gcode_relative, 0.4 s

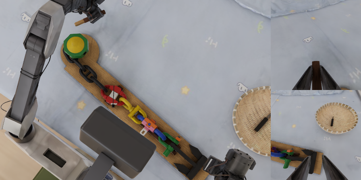R 281 -295 192, 34 5 -94, 12 -99 -1, 27. L 513 377 85, 36 -23 -90, -47 -88 4, 17. Camera 167 -38 1190, 15 11 -98, 58 -82 0

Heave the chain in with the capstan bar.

T1 G91 G1 X0.0 Y0.0 Z0.0 A0.0 B0.0 C0.0 S27.1
T2 G91 G1 X-30.1 Y49.4 Z25.4 A3.0 B5.0 C26.9 S0.0
